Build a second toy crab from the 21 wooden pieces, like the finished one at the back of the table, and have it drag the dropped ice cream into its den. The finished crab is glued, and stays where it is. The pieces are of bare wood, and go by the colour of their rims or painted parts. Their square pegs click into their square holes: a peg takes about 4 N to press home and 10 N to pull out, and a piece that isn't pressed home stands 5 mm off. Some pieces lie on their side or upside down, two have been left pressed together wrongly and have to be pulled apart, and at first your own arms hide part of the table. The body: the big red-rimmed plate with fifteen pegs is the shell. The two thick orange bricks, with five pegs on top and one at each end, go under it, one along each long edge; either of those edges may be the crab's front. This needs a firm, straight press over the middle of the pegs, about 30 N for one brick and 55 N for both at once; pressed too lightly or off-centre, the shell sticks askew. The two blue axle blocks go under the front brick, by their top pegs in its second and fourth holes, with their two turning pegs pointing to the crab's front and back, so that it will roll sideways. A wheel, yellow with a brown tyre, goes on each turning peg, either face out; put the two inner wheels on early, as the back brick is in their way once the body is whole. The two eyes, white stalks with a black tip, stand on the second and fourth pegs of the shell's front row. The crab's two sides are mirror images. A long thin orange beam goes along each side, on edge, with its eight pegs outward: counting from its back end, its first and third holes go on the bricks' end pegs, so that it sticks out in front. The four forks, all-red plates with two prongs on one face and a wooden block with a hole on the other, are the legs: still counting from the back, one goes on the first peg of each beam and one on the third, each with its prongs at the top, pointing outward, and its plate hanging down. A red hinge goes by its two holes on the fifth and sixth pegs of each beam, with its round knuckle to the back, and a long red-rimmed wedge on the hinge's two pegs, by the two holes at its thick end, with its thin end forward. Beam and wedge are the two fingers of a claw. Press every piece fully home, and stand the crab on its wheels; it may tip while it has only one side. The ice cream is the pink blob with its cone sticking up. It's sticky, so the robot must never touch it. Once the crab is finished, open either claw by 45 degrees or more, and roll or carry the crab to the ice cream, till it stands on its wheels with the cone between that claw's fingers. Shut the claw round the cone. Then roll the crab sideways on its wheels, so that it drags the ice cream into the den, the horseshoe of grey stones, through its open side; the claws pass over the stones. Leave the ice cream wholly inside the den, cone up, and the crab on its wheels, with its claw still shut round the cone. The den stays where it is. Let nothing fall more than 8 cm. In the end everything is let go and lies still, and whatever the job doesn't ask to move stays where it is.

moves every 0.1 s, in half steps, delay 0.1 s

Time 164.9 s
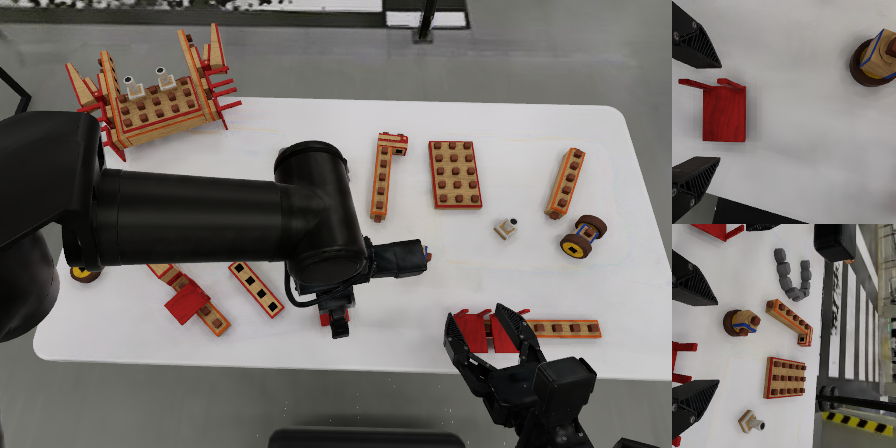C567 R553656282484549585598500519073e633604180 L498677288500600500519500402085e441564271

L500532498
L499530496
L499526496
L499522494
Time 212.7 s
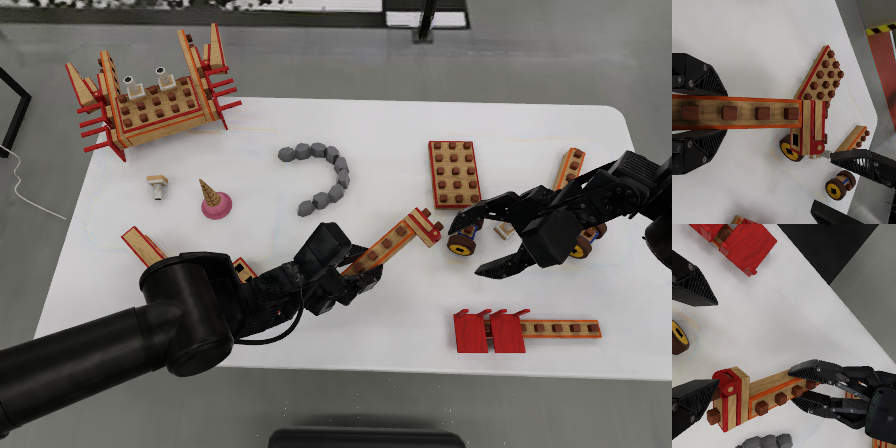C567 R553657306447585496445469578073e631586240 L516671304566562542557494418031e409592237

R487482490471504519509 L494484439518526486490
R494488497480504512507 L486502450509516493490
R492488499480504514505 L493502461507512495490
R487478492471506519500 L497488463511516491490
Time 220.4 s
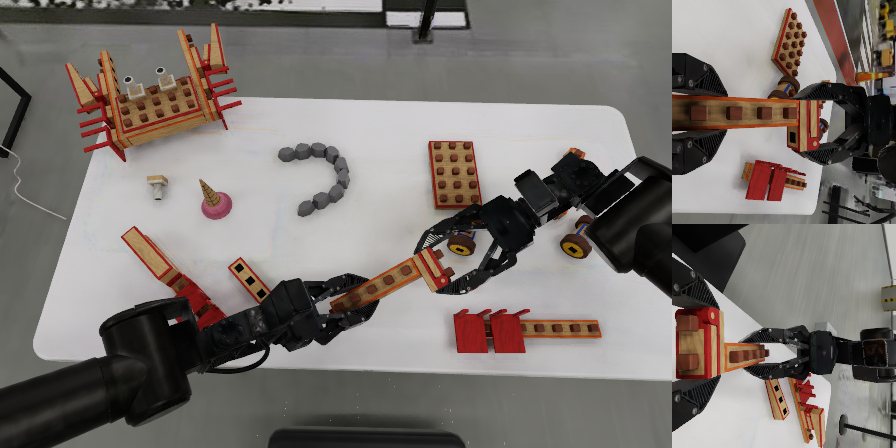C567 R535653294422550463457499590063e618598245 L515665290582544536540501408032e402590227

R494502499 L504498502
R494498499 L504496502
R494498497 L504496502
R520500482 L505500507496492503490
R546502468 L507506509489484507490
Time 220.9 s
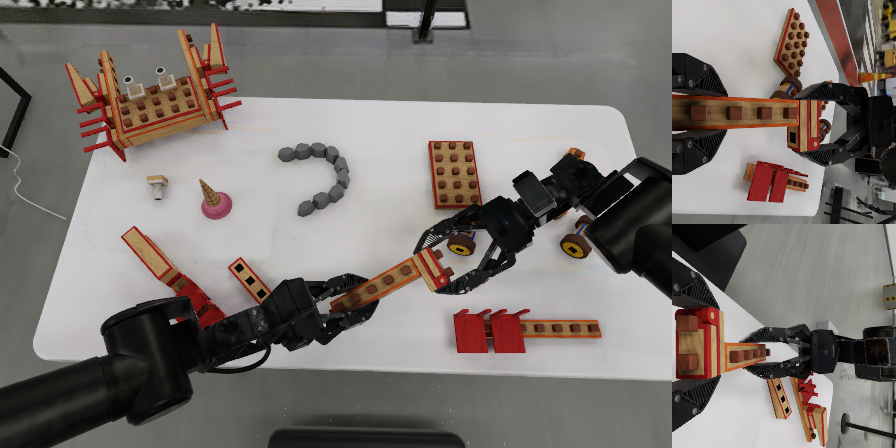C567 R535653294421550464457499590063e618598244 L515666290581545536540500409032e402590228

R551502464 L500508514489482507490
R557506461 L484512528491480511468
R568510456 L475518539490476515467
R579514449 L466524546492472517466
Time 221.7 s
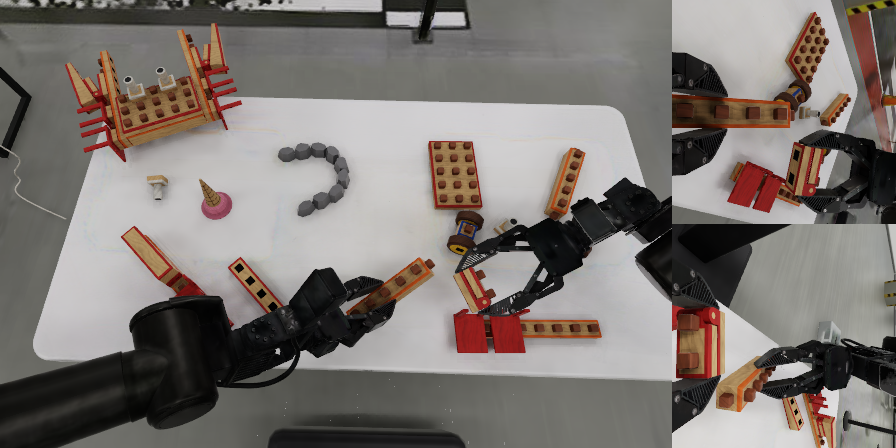C567 R549654287421550465458497591064e628596235 L522665289575553539551490415032e404592231

R510496497 L486518500497496506469
R500496500 L496506498498500502469
R498494502 L496506498
R498494502 L496504500
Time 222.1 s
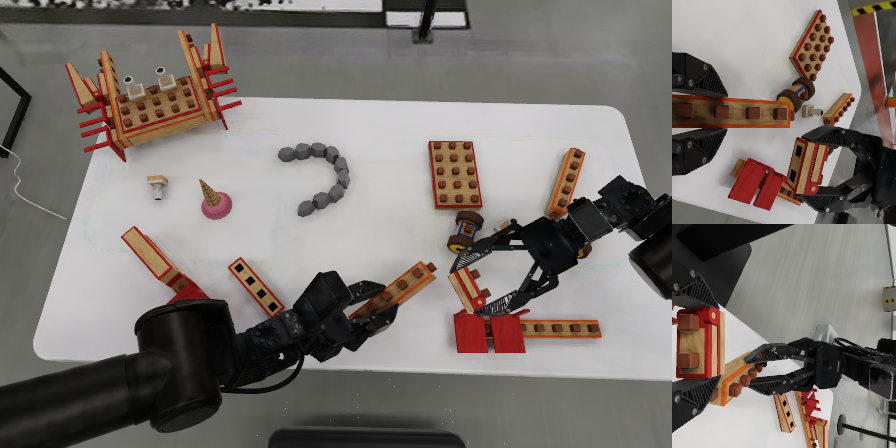C567 R548653287421549464457496590064e627596236 L522666288574554539553489416032e405592231

R498494502 L496502500
R498496502
hold
hold
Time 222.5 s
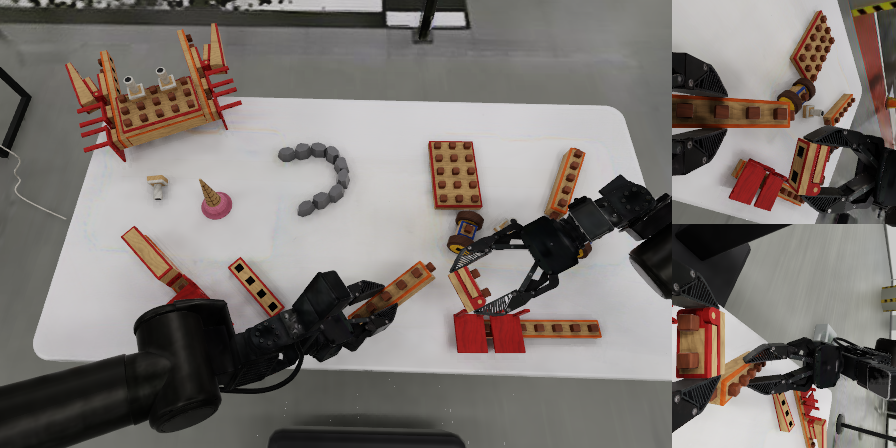C567 R548653287420549464457496590064e628596236 L522666288574555539553489416032e405592231

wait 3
R506502499495506491490 L501506506495490505490
R515504496490512485490 L500510514489480511490
R525504493487516478490 L508506519484474512490
R529508492483520474490 L507504527484470512490
R529504492483522474490 L507504525484470512490
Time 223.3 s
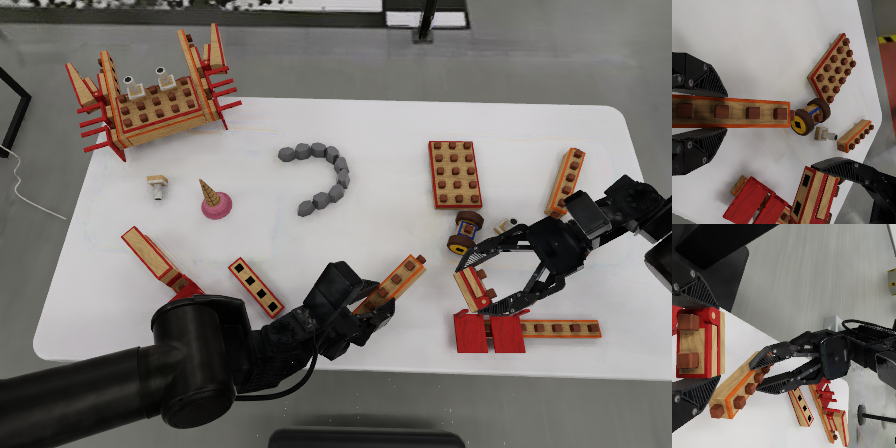C567 R551653287423555468467508594064e632592234 L521670291562565545567487427032e408594234

R530504490483520474490 L505506525486470514490
R530506490481520471490 L505508527488468515490
R529506492481522471490 L505510527488466513490
R529504492483522474490 L503512527490464513490
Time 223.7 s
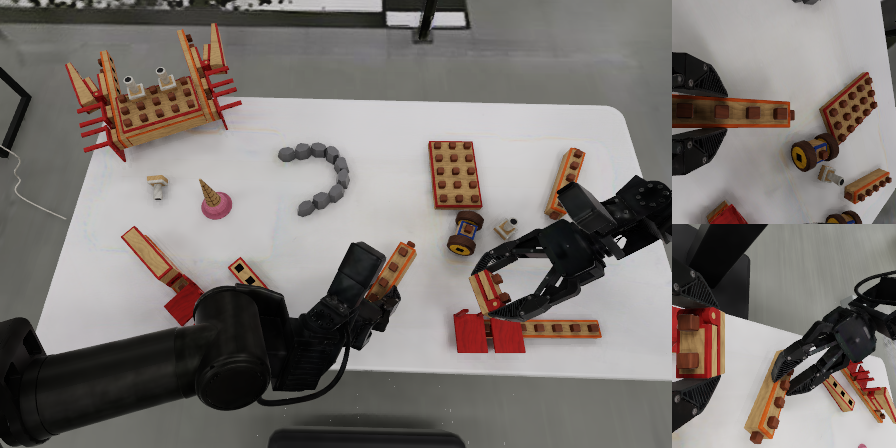C567 R557655285430566472485526595064e637586231 L521672296543575550583488446032e415599240

R529502492483522474490 L503514525490464513490e553524531
R529502492483524474490 L505516523492464513490e555524529
R529500492485524474490 L503516525494464513490
R529500492487524472490 L503516521495464511490
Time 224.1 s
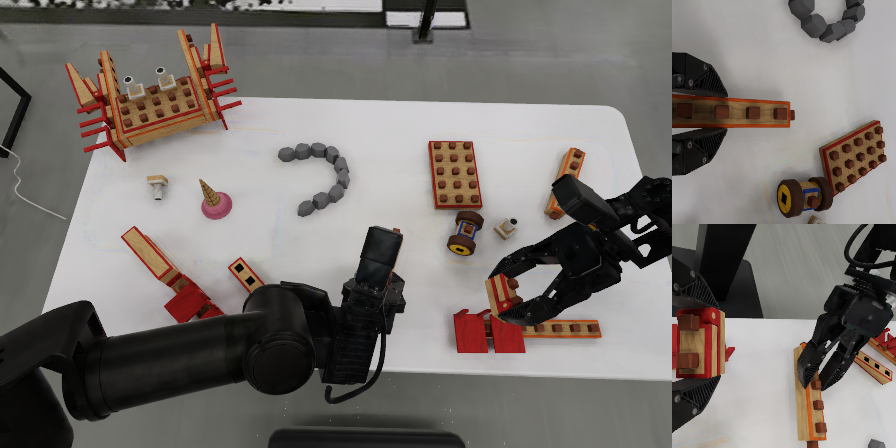C567 R563655284439575474508539592064e639581231 L521674301521582554596494471032e426604245

R529498494487526474490 L501518520495464511490
R529496496489528476490 L502516518497466512490
R531496496489528474490 L502516516497470512490
R529496496491528475490 L501510508497482506490
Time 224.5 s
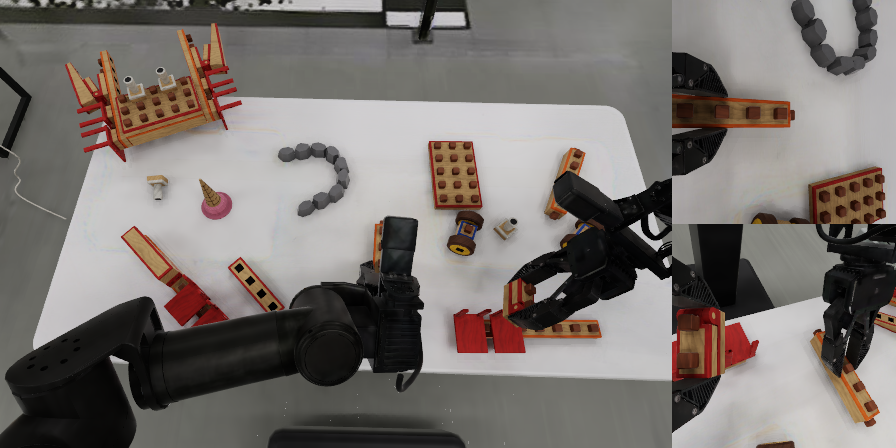C567 R569655282449583477534543583064e639579232 L521677305500584554600503496032e437610248

R527496497493530477490 L502504502e509492511
R527500495495532479490 L498504500e499488512
R527502495495532479490
R527506493494532481490
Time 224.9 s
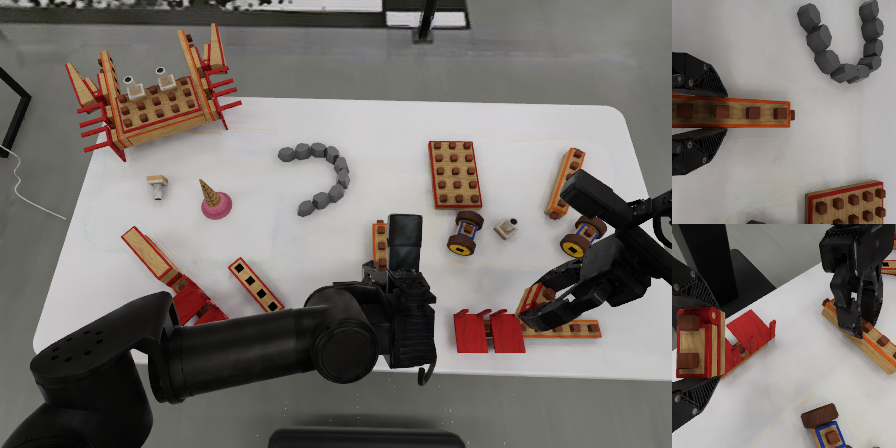C567 R575655281460590483559539571064e638580233 L521678306497584554600503501032e441610249

R527508495496534481490
R538510499497536477490
R541512495497538477490
R543514493497542477490
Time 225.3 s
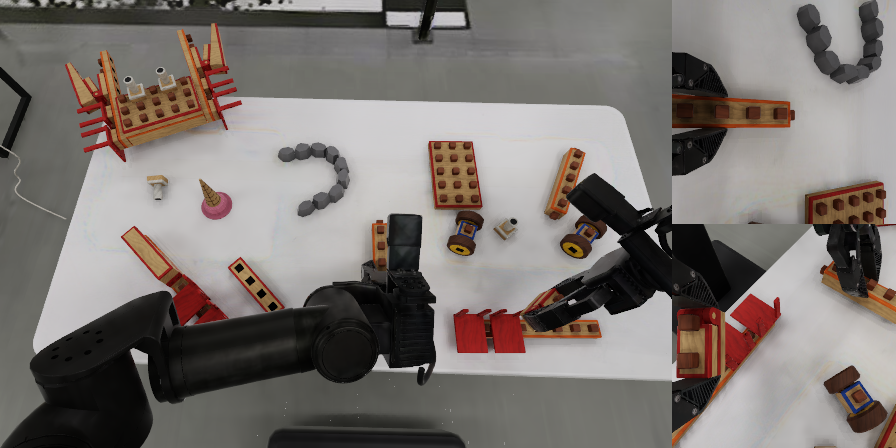C567 R579657280468594489576532556064e639579233 L521678306496584554600504501032e441610250

R545516492497544475490e523464481 Le499488512
R544518487495540475490e521466480 Le499486512
R540518487495534477490
R534516488497534479490
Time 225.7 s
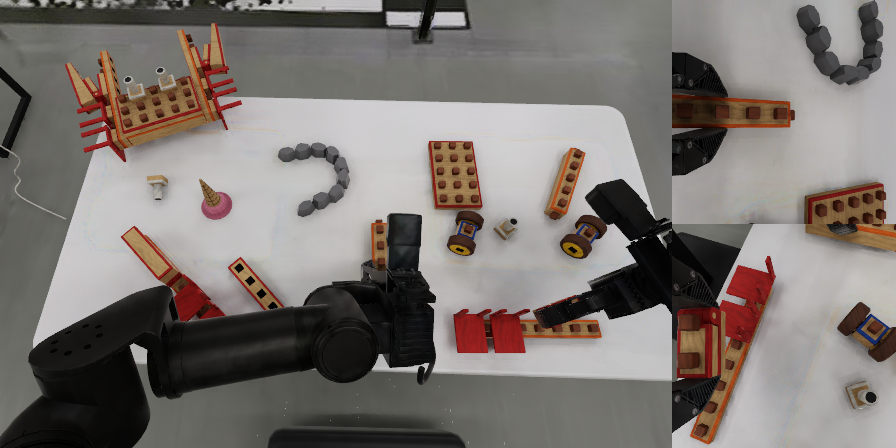C567 R587659280482598495593519531064e642574229 L521678306496584554600504501032e441609251

R532516488499534480490
R532528486496532481490
R530540484496532481490
R520548486498520488490
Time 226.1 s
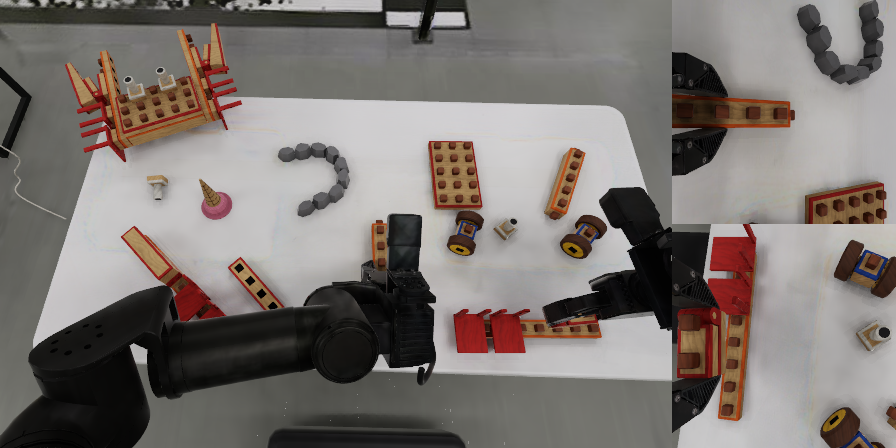C567 R593663279495600498600505506064e644573226 L521678306496584554600504501032e441608251

R506546487497506496490 Le499486512
R505542493 Le499486512
R505534495
R505524495
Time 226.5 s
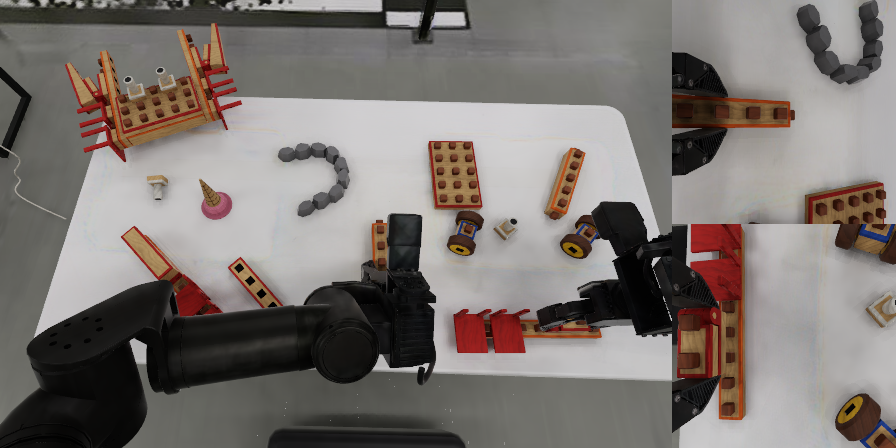C567 R594671278498600497600502501064e643575226 L521678306496584554600504501032e441607252

R504520497
R504518499
R504518497
R502518496 Le499486512
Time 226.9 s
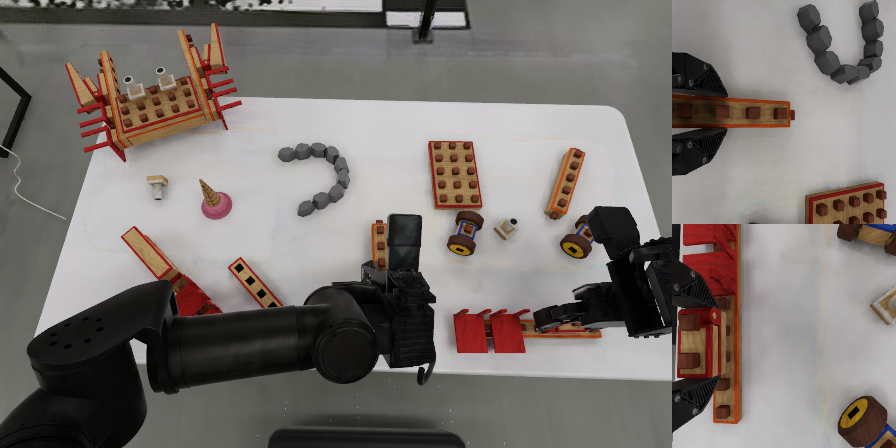C567 R595674278498600497600502501064e643577226 L521678306496584554600504501032e441607252

R502520496 Le500486514
R502518496
R504512497
R504506497
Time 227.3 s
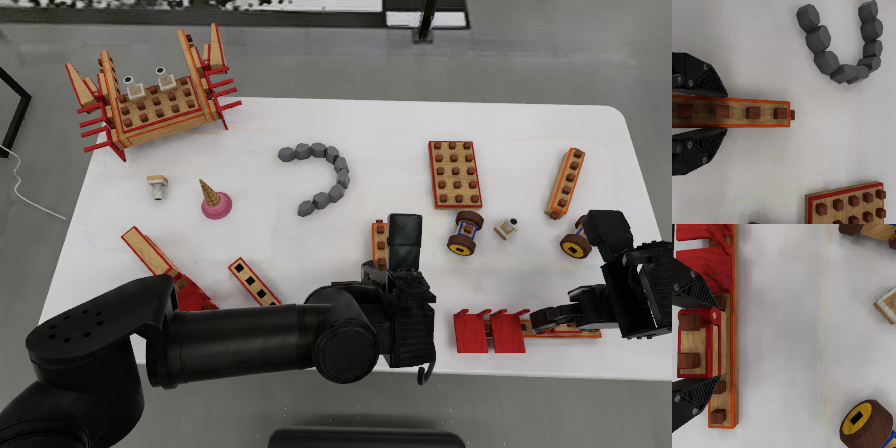C567 R594677278498600497600502501064e642578227 L521678306496584554600504501032e441605254

R504504497
R502504496
R504504497
R504504497
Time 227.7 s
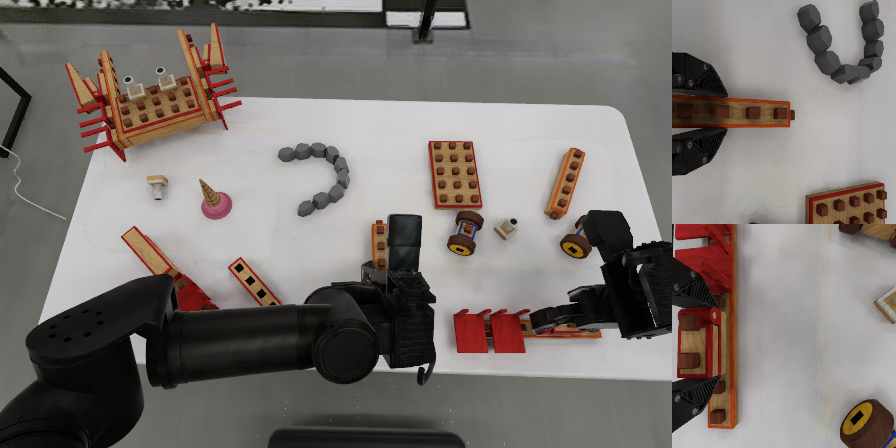C567 R595677278498600497600502500064e642578227 L521678306496584554600504501032e441605254

R502502496
hold
hold
hold
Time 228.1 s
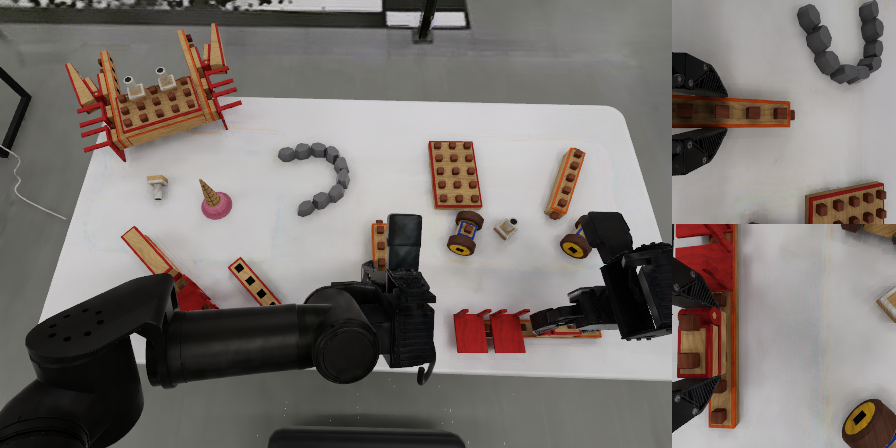C567 R595677277498600496600502500064e642578226 L521678306496584554600504501032e441605254

hold
L498506500500502502490
L498512500
L498512502500500504490
L500510500
L500510498
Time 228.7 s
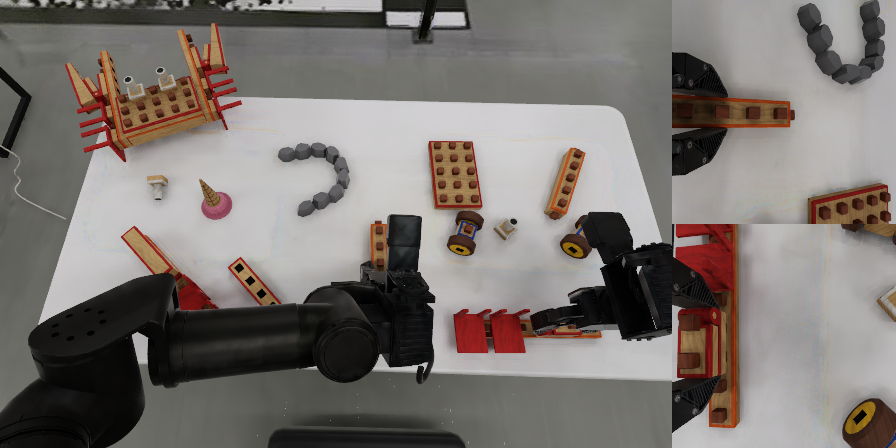C567 R595677277498600496600502500064e642578226 L521680306495584553600505500032e441605254

L498508498e501492508
L500506498e501492508
L500504498
L500504498
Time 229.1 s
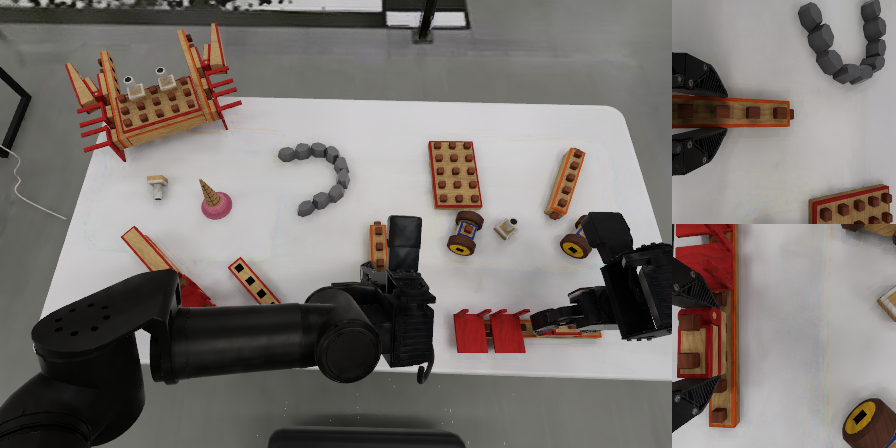C567 R595677277498600496600502500064e642578226 L520680306495584554600505501032e442604255

L500504498
L500504498
L500504498
L500504498
L500504498
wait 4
R500470500 L500502498498500500515
R500440500 L500504498498500500515
R497442508 L500502498500500500513
R497486508 L500500498500500500505
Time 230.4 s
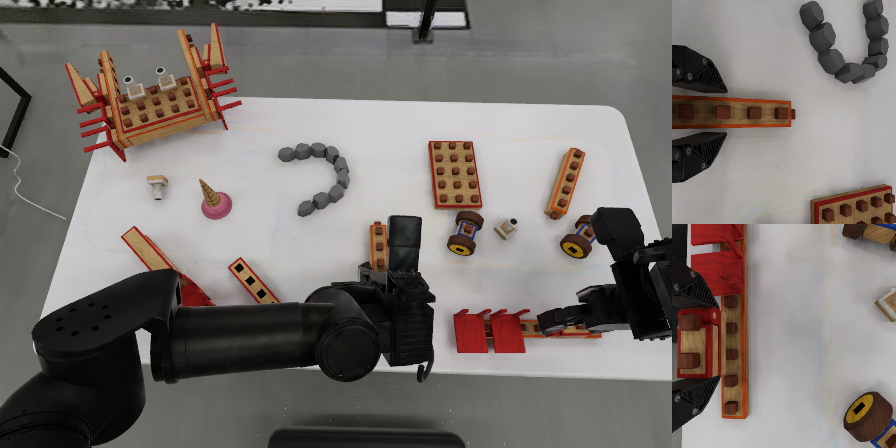C567 R595671277499600496600501500064e643576225 L520681306495585553600506500042e442604255

R498520504
R498540500 L502478486e495484511
R498550500 L503458474e490476515
R498534498 L487444478496496498500
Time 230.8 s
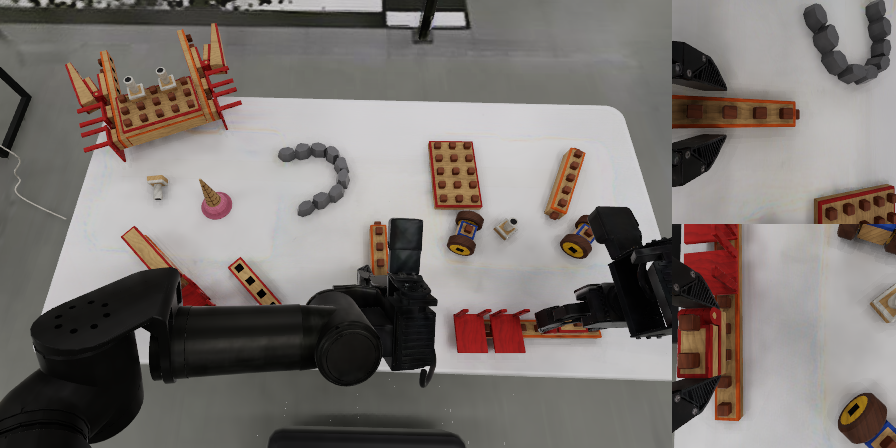C567 R595675278499600497600501501064e643576226 L521679304495585552600506501045e441603256

R498512498 L468444480491490495500
L446464493487480490500
L436486500483474488500
L447498501487480492500e462466501
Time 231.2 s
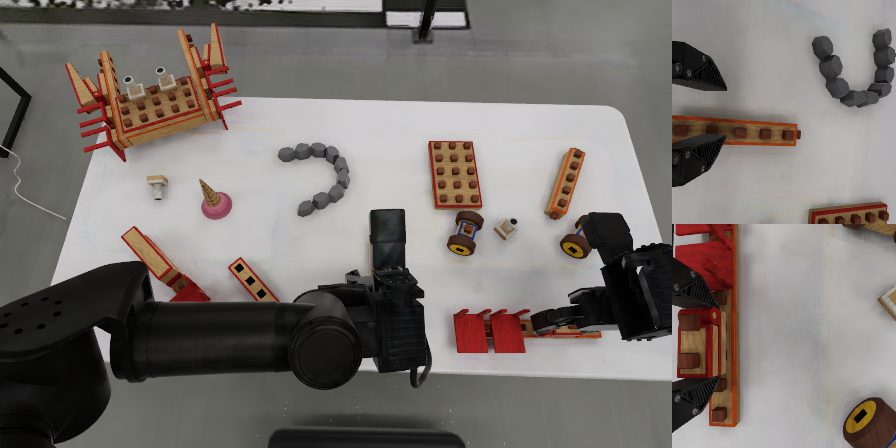C567 R595678277499600496600501501064e642578226 L513671299494589544599502510045e434598256

L450498500487482492500e463458503
L436498500483478492500
L443498503487482494500
L449496504489482493505
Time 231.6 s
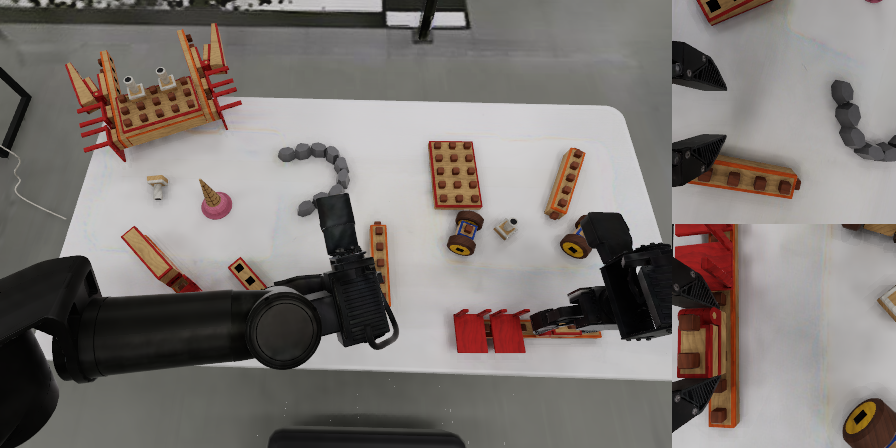C567 R595678277498600496600502501064e642578226 L501672298493595532597499525045e425592254

L440500496483476490505e455462486
L445500501487480492500e465462494
L447494507489482495500
L436500498481478492500
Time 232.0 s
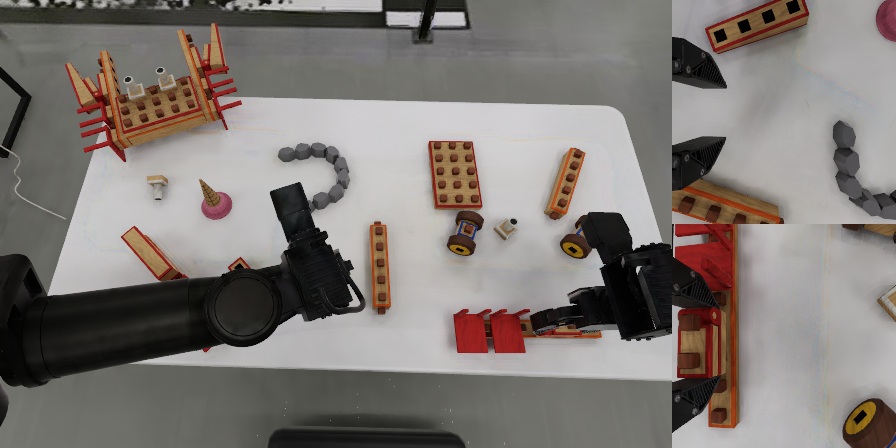C567 R595678277498600496600502501064e642578226 L491673297496598520593496538049e417587251

L443498507487480492500
L445498507489480493500
L440500498483478492500e468468482
L443500503487480494500e475470487
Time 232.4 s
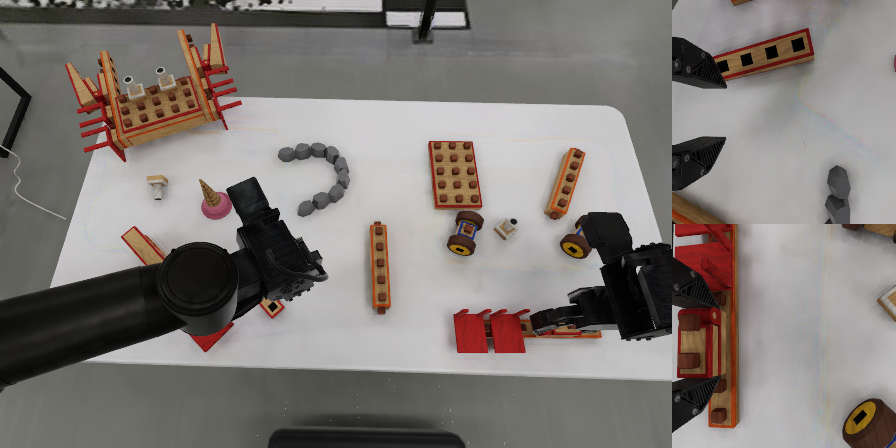C567 R595678277498600496600502500064e642578226 L480673296500600507586496551049e411583247

L451498508491484495500
L455500502489484495500
L453498506490484497500
L465498506493488495500
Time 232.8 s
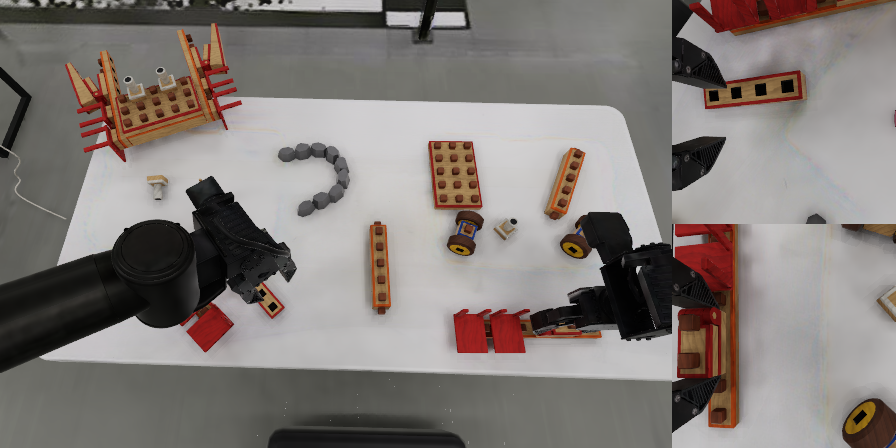C567 R595678277498600496600502500064e642578226 L471674295504600498579498561049e407579244

L475498505496492498500
L481504506498494498500
L488508502498496498500
L486510502498494500500
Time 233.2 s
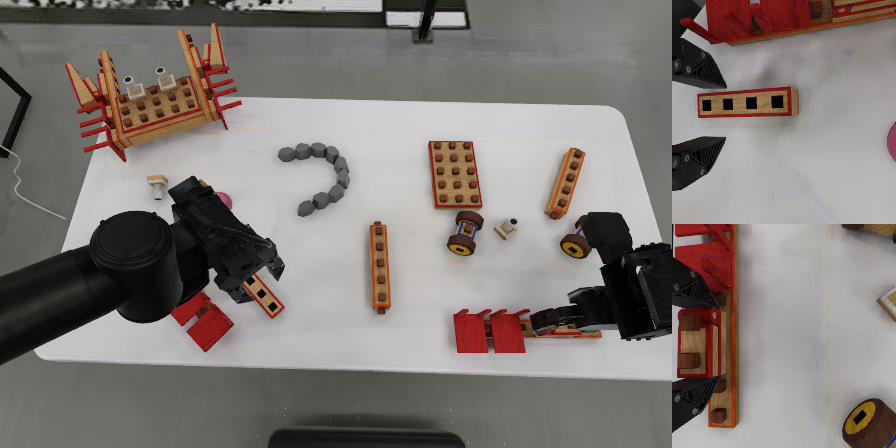C567 R595678277498600496600502500064e642578226 L467674295506600495576499565049e405578242

L488510500496494500500
L488512500
L490512501498496498500
L494508499
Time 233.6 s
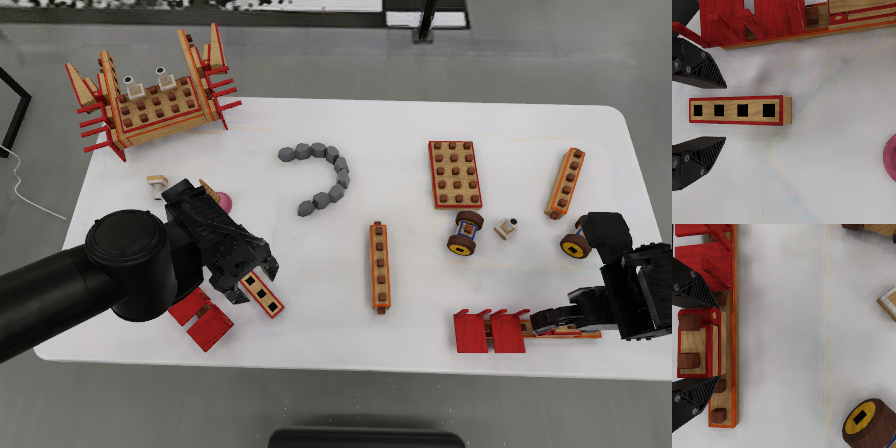C567 R595678277498600496600502500064e642578226 L465676295507600493574499567049e405579242

L494504501
hold
hold
hold
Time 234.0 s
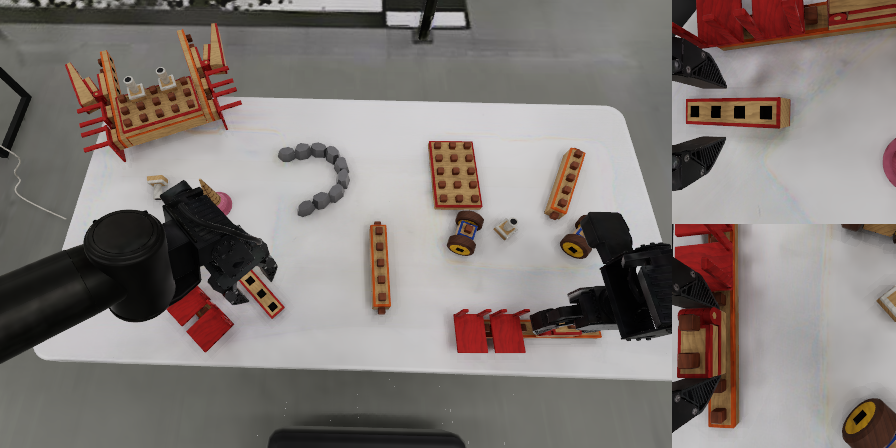C567 R595678277498600496600502500064e642578226 L464677296508599493573499568049e405579242

hold
R500500498502502502490
R500502498501502504490
R504504497
R502506498
R500508498
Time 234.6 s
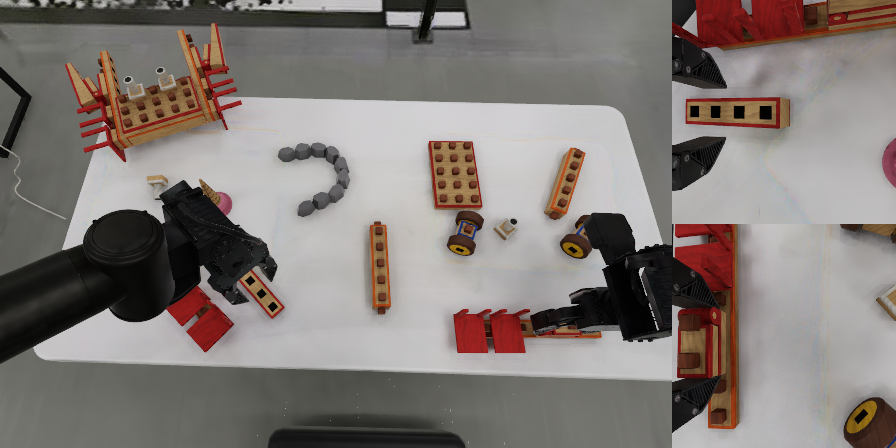C567 R595678277497600497600503500064e643578226 L464677296508599493573499568049e405579242

R498508498
R498508498
R498508500
R498508500
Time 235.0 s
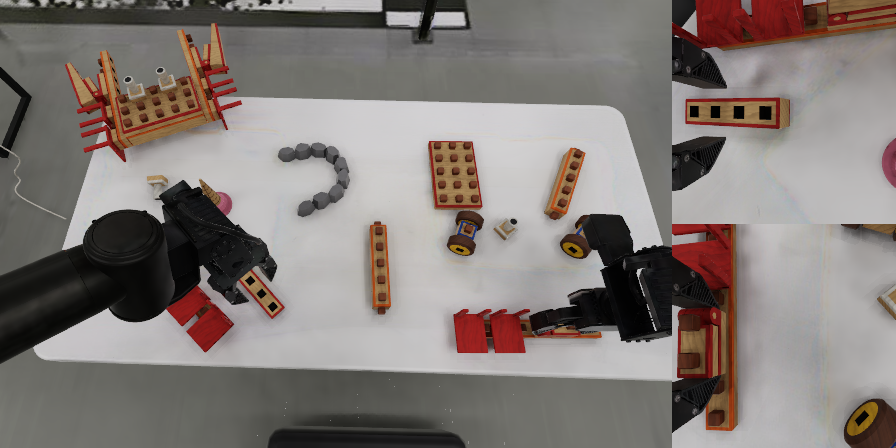C567 R595679278497600497600503500064e642578226 L464677296508599493573499568049e405579242

R500510498
R500508498
R500504498
hold
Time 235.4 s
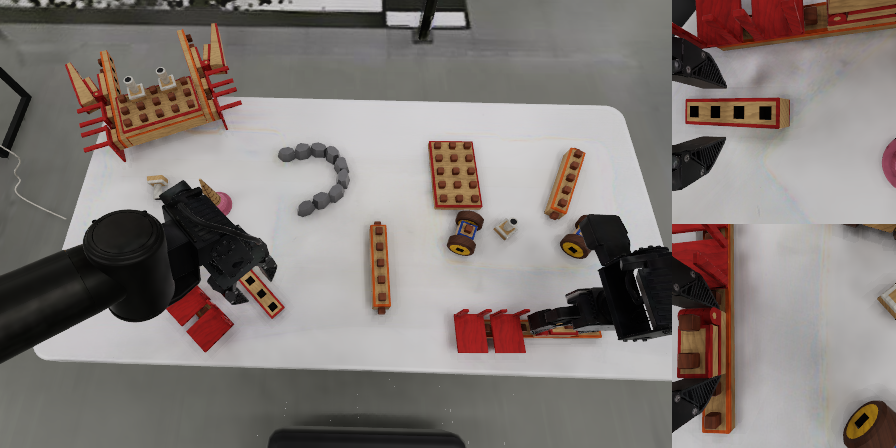C567 R595680278497600497600503500064e642579226 L464677296508599493573499568049e405579242

hold
hold
hold
hold
hold
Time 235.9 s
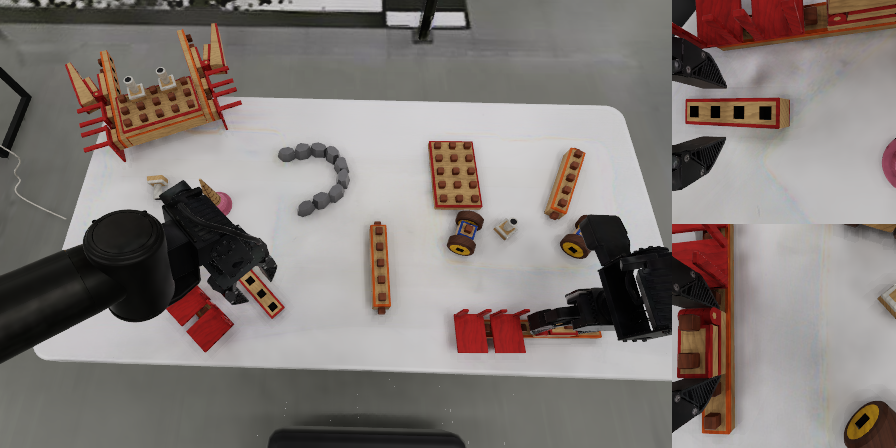C567 R595680278496600497600503500064e642579226 L464677296508599493573499568049e405579242

hold
R500508496
R500514496
R501516490498500500490
R504518486496500500490
R504514486
